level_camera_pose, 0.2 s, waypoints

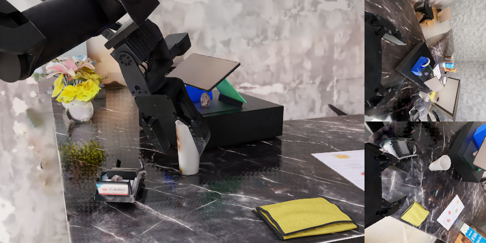R 3 290 854, 31 89 33, 86 -12 -50, 79. L -177 142 1548, 76 58 -28, -32 -2 -95, 103. Camera 416, 0 26 97, 100 1 0
R501572464531589533586488450079 L456536637576558472468498405103

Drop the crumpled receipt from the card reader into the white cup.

R492573464523593530592490462071
